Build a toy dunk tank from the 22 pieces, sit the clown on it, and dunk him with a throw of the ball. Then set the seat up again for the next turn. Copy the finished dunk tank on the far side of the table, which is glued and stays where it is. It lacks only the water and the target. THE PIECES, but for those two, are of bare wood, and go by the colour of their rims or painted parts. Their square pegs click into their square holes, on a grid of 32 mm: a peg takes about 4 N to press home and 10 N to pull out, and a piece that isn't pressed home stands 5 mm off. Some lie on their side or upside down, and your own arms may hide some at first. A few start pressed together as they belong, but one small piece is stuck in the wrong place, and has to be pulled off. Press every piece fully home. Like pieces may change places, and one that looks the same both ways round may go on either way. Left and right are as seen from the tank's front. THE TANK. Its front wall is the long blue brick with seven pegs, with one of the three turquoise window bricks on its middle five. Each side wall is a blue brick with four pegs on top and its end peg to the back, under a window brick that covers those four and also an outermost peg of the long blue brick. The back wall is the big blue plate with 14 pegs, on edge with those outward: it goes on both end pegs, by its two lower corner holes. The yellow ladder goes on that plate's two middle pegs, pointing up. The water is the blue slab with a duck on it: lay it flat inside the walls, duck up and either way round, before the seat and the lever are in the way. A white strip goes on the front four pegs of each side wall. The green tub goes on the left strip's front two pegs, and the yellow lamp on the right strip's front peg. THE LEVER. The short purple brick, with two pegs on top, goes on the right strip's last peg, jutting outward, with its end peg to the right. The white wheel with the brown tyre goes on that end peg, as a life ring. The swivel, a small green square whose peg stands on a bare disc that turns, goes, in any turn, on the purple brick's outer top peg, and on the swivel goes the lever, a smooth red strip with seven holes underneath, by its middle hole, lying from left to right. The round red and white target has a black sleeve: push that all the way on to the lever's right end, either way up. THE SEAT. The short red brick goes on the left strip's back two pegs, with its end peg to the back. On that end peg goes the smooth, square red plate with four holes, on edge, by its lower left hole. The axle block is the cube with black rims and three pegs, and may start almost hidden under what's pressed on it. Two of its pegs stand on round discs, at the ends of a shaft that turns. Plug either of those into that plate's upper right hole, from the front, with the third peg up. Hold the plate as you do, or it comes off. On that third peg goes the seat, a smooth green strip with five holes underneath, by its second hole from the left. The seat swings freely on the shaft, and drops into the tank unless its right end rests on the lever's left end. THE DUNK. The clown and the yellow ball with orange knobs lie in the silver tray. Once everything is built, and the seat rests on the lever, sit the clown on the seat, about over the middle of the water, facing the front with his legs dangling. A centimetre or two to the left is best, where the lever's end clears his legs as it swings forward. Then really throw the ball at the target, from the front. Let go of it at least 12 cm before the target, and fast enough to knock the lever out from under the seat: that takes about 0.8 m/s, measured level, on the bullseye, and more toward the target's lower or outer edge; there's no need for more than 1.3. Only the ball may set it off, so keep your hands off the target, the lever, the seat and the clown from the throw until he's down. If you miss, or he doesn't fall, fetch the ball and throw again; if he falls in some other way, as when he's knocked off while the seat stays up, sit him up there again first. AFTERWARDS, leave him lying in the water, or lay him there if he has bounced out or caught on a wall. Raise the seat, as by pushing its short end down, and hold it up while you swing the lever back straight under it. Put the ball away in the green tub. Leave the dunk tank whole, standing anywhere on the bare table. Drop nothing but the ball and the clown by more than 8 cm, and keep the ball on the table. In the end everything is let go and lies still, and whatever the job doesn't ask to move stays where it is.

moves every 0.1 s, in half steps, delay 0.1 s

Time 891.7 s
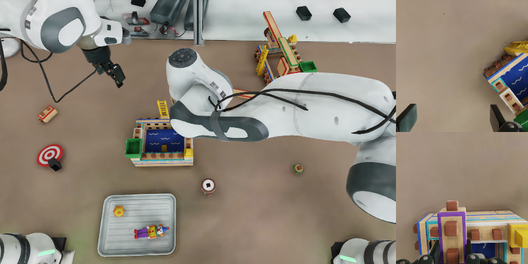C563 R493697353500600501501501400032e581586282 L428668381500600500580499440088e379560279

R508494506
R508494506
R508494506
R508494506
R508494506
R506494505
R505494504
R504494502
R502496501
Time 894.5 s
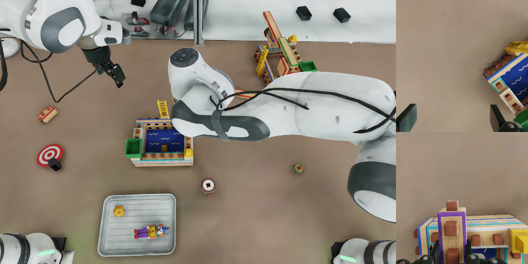C563 R495697353501600501500501400032e581585282 L428668381500600500580499440088e379560279

R494514508
R499512515
R498512504
R495512491
R486512498
R478510505
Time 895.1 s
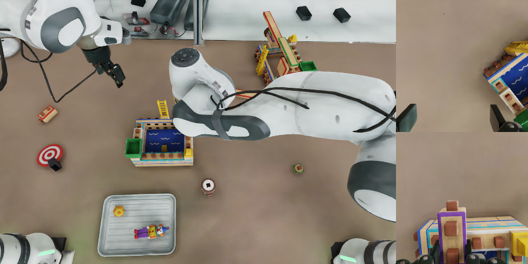C563 R496698354502600501500501400032e581585282 L428668381500600500580499440088e379560279

R475508510
R483508512
R489510513
R496512513
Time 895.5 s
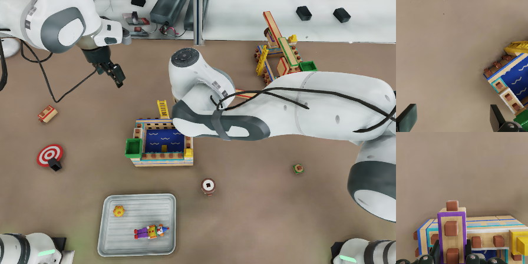C563 R495698353502600501500501400032e581585282 L428668381500600500580499440088e379560279

R494514508
R489516504
R487516500
R487516500
R487516500
R487516500
R486516502
R486514502
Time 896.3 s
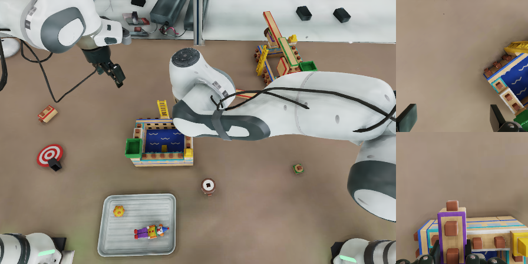C563 R495698354501600501500501400032e581585282 L428668381500600500580499440088e379560279

R490512502
R492512503
R492512503
R492512503
R492512503
R492512503
R495512502
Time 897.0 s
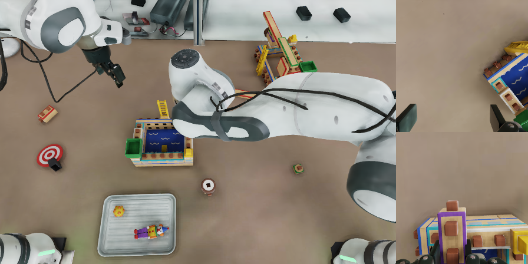C563 R495698354501600501500501400032e581585282 L428668381500600500580499440088e379560279

R495512502
R497512501
R497512501
R497512501
R497512501
R497498501
R496484503
R496484503
R496484503
R497484501
R499484502
R499490502
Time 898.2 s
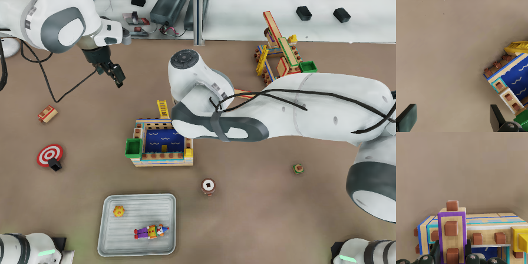C563 R494698354500600502500502400032e581586282 L428668381500600500580499440088e379560279

R501494503
R501498503
R501502503
R502504501
R503506499
R502504501
R501498503
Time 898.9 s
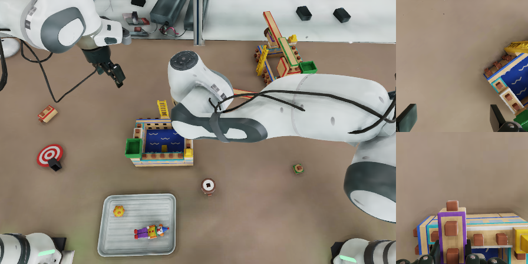C563 R494700354500600502501502400032e580586283 L428668381500600500580499440088e379560279

R507494499
R512494493
R503494495
R491494496
R499494502
R507494508
R508494511
R511494505
R512494499
R512494493
R509496495
R504498500
R503500499
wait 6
R503506499
R505514498
R506520496
R506526496
R509532495499500497490
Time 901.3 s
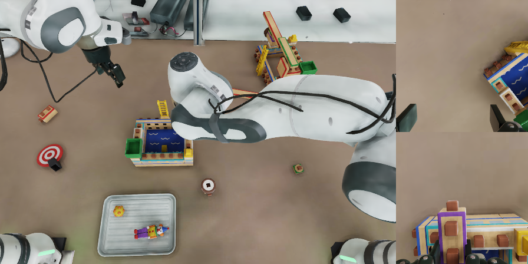C563 R494701354501600502501502400032e580587283 L428668381500600500580499440088e379560279

R510534494
R510534494
R510534494
R510534494
R510534494
R507526495
R506520496
R505512498500500500490
R503504499
R503504499
R503504499
R503504499
R503504499
R503504499
R503504499
R503504499
R503504499
R503504499
R503504499
R503504499
R503504499
R503504499
R503504499
R503502499
R503502499500500500524
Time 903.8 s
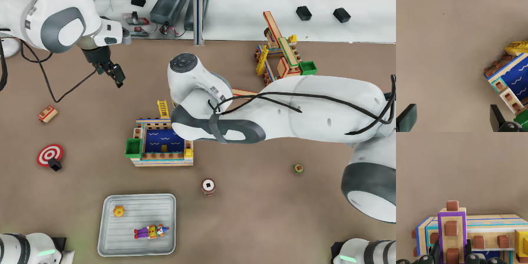C563 R494701354501600502501502400032e580587283 L428668381500600500580499440088e379560279

R503502499500500500524
R503502499500500500524
R500498500500500500516
R495490497
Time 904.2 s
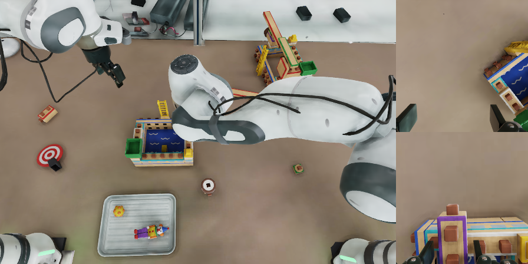C563 R495703354501600502500502400053e580587283 L428668381500600500580499440088e379560279

R495488497
R495488497
R495488497
R495488497
R495488497
R495488497
R495488497
R495488497
R498490499
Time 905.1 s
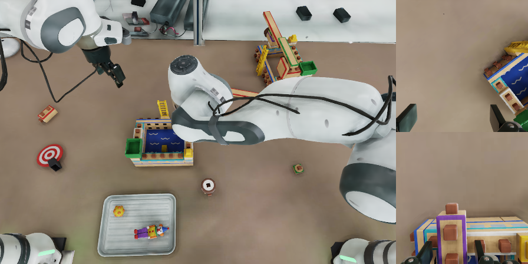C563 R494703354501600502501502400055e580588283 L428668381500600500580499440088e379560279

R500490500
R503494499
R503494499
R505496498
R505496498
R505496498
R505496498
R505496498
R503496499
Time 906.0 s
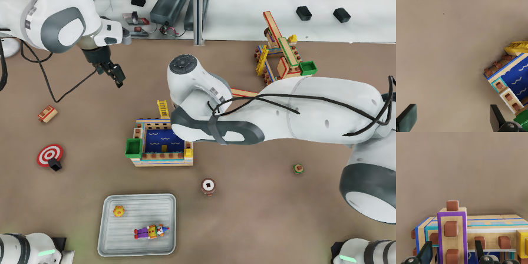C563 R494702354501600503501503400055e579588282 L428668381500600500580499440088e379560279

R503494499
R503494499
R503496499
R503496499
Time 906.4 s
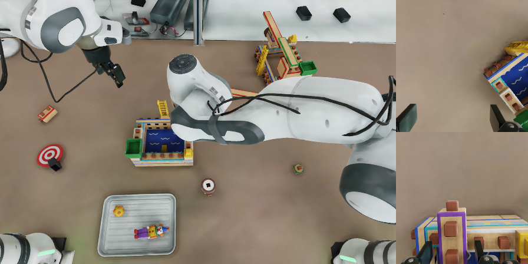C563 R494702354501600502501502400055e579587282 L428668381500600500580499440088e379560279

R503496499
R503496499
hold
hold
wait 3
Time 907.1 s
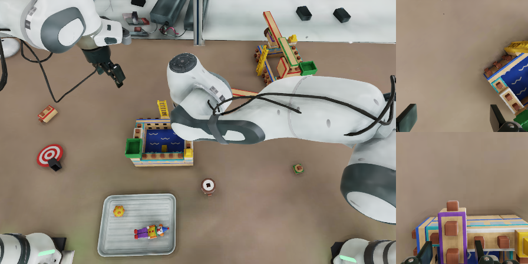C563 R494701354501600502501502400055e580587282 L428668381500600500580499440088e379560279

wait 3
R499476497 L505478494502500501470
R500450496 L510456489502498501470
R505422485496490500500 L519416478502496501470
R509404471493478501500 L524382465504492502485
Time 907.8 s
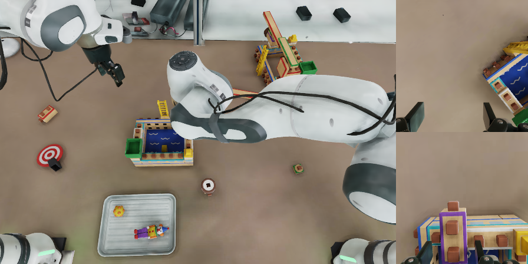C563 R494698354502600502501502400055e581586282 L429666381500600499580499439066e379560278

R517424455487456500500 L529348454504488500500
R523450442479440501500 L531330444506486501500
R528480438477432502522 L532326438509484500500
R529498439474428503522 L533330436509484500500
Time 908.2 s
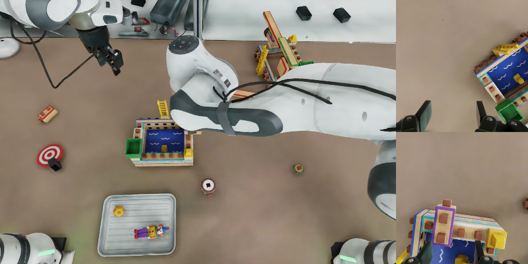C563 R496686347503600495524495403056e585580280 L434645377499600501582501443058e379558272

R528506442475426506520 L545348426509482500500
R525506443473426509508 L556364416512480499500
R524504445474426512500 L574406396513478500500
R523500447473428514500 L589438381514478498500
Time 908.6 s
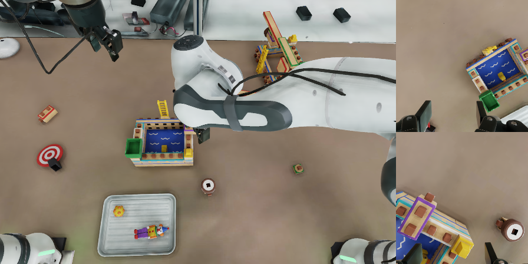C563 R500686338505598483560483422077e588578281 L442622367498600506587504450058e380555261

R523498447473428516500 L594470365516478499500
R523498447472428517500 L592490360516478499500
R523500447473430520500 L586504359520476501500
R522504446472430522500 L581508364522476500500
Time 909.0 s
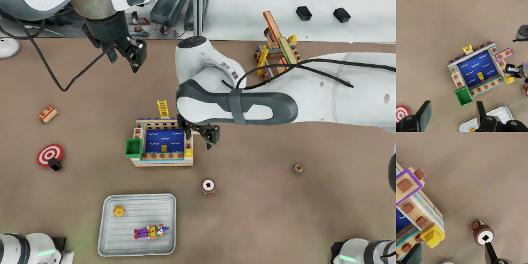C563 R504686330507595470586479454077e591578283 L460615349498599512591507460058e381554252

R522508446472432526500 L579508369527476500500
R522512446471432528500 L575508376530478501500
R521526452471436528500 L574506383535478501500
R518540458474442527500 L575506385537478502500
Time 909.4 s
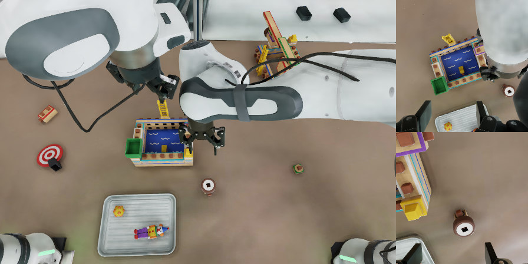C563 R508687321509591459599487492077e593578285 L477616327497598520595509471058e382554244

R511558463479458521500 L577516391539476501500
R505574467483472516500 L580526394542476500500
R498574472490486511500 L572562410543478498500
R493566479494496508500 L568600424542480496500
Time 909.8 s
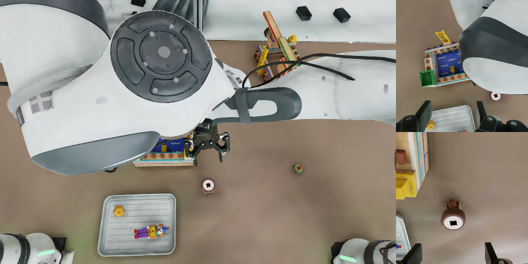C563 R512692314511587452599496517077e594579287 L491617307493593537598514485058e384555240

R489546490497500505500 L556638447538482494500
R487528498 L550664462534484494500
R487516505 L546678469532486493500
R485514508500504504500 L548686465528488493500
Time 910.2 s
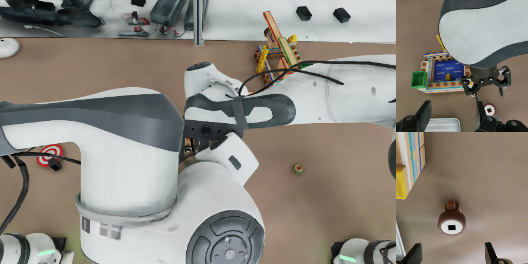C563 R512698311512586451598498519077e593580288 L498632298489581557599514500058e390556247

R485514508500504504500 L548692456525490494500
R485514508500504504500 L548694452527490495500
R485514508500504504500 L544690455530490497500
R485514508500504504500 L541678456532492498500
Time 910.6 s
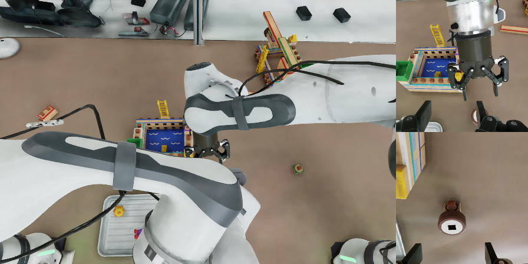C563 R512698311511586451598498519077e593580289 L504658292487572569599509509058e405564266

R488514506 L545664457533492496500
R493512505 L549656459533494496500
R496508503 L550652462531494495500
R496504503 L550652462529496494500
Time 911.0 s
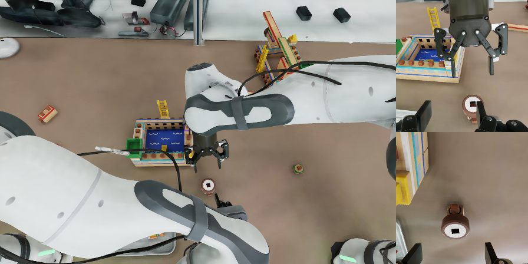C563 R511699312510587451598499517077e593581289 L509684285485560579599505515058e426581269

R495500502 L545640466527496495500
R495500502 L540628473522498495500
R495500502 L529594499517498497500
R495500502 L520566523510500498500
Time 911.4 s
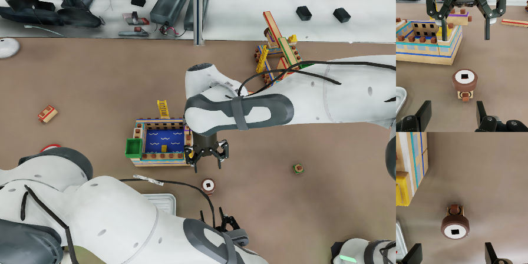C563 R511700312509586451598499517077e593581289 L513707280483550585598502518058e441598264

R495500502 L515534534
R496500503 L509512536
R496500503 L510500520
L512498508501506498500
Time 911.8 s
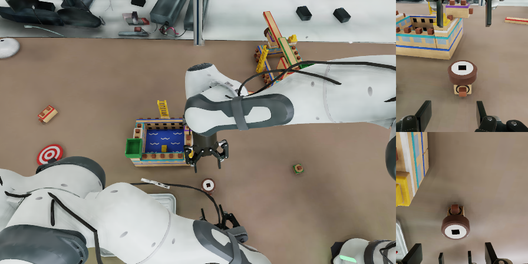C563 R511700312509587451598499517077e593581289 L513714284480547586598501521058e444606263

L511498501501508498500
L512500499501508498500
L510500498501508498500
L510500498501508498500
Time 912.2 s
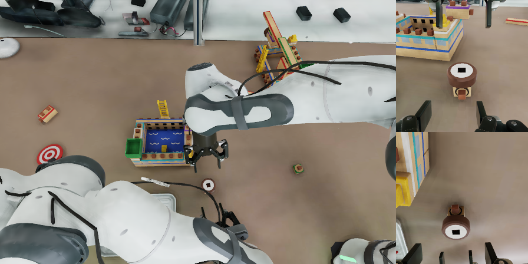C563 R511699312509587451598500517077e593581289 L514714285480547586598501522058e444606264

L510500498501508498500
L510500498501508498500
L510500498501508498500
L508500497501508498500
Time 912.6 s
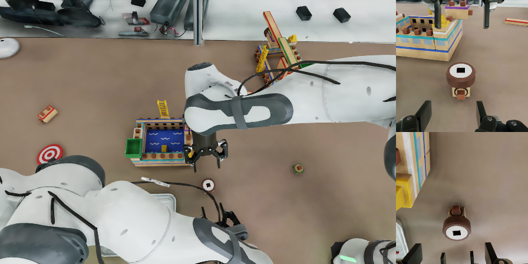C563 R510700313509587451598500517077e593581289 L514714285481547586598501521058e444606264

L504500497500506500500
hold
hold
L496500498
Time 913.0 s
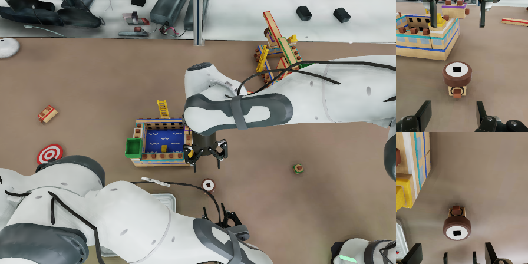C563 R510700313509587451598500517077e593581289 L515714285482547586598500520058e444606264

L496500498
L496498498
L496498500
L497496501
L499494502
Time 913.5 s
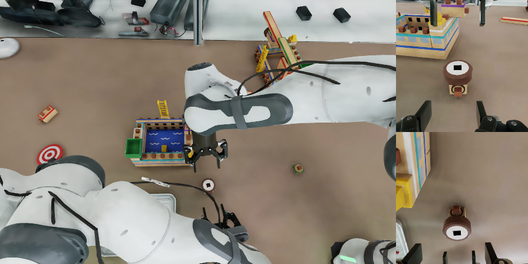C563 R510700313509587451598500517077e593581289 L515714285483547587598500519058e444606264

L499494502
L501494503
L498504519
L495514538498498499500
L492524554
L491528560496494498500
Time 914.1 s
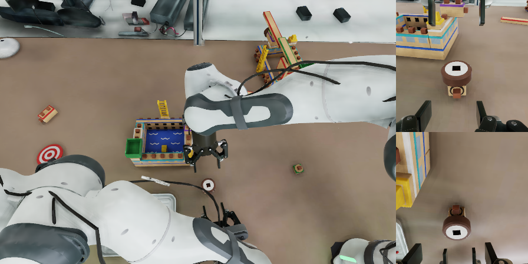C563 R511700312509586450598500517077e593581289 L515715286483547587598500519058e444606264

L488528557496494498500
L489526546
L490524535
L492522525
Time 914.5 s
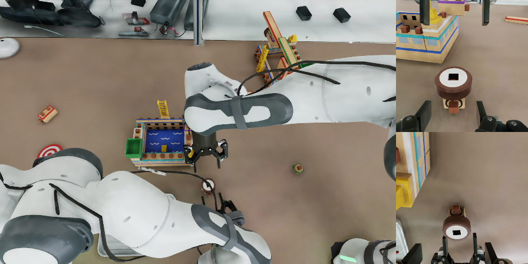C563 R511700312509586450598500517077e593581289 L514719296482547586598500521058e443607267

L493522519
L496518513
L495518515
L495518515
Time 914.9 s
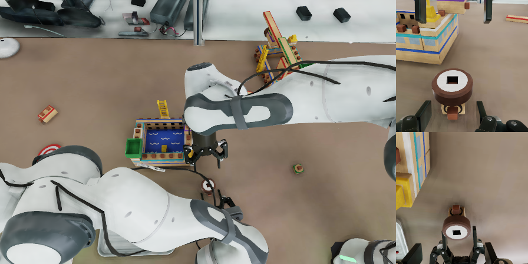C563 R511700312509586450598500517077e593581289 L513720299482547586598500520058e443607269

L493520519
L492518516
L494516513
L495512506
